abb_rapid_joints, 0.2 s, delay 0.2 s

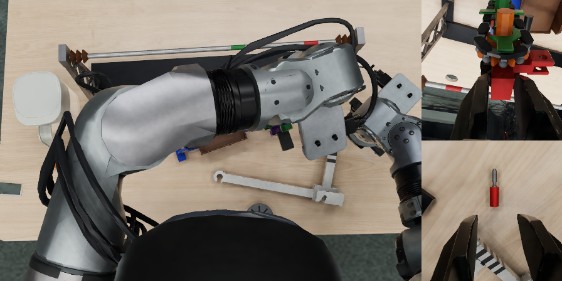R joints -39 -30 18 32 101 32 -61, 275 -229 49, 15 -20 -97, -72 -69 3, 34. L joints -115 7 -98 26 -4 11 -75, 296 -74 231, 25 9 -96, -34 94 0, 20. Camera 109 20 821, 18 0 -98, 2 -100 0
T_ROB_R: MoveAbsJ [-38.7,-29.8,18.0,31.7,100.6,31.6,-60.6], vmax, fine, tool0;
T_ROB_R: g_MoveTo 33.5;
T_ROB_L: MoveAbsJ [-114.9,7.2,-98.2,25.5,-3.5,10.9,-74.7], vmax, fine, tool0;
T_ROB_L: g_MoveTo 20.0;

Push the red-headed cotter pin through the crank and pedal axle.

T_ROB_R: MoveAbsJ [-39.9,-29.4,18.6,34.7,99.3,31.5,-57.8], vmax, fine, tool0;
T_ROB_R: g_MoveTo 33.1;
T_ROB_L: MoveAbsJ [-114.8,7.2,-98.4,26.6,-3.4,9.2,-74.8], vmax, fine, tool0;
T_ROB_L: g_MoveTo 0.0;
